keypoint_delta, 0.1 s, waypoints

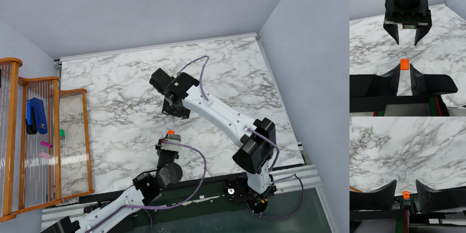R -1 656 191, 0 99 15, 98 3 -19, 59. L -19 653 101, 14 28 95, 99 2 -15, 26. Camera 766, 0 96 27, 100 0 0

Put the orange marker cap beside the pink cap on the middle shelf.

R525478518489495507497501504 L460485472455502506505504495
